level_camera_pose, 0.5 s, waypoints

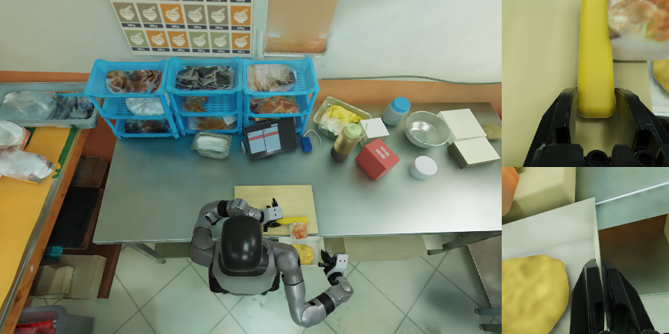R 321 1128 214, -19 47 86, 95 32 4, 2. L 141 1075 327, 75 66 6, 5 3 -100, 27. Camera 1124, 2 88 47, 100 -2 0
R580782303481547586595532504002 L535769332575566506505503400027

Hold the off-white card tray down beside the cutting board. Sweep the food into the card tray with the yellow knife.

R580782303481547586595532504000 L535769327575566502503500400000
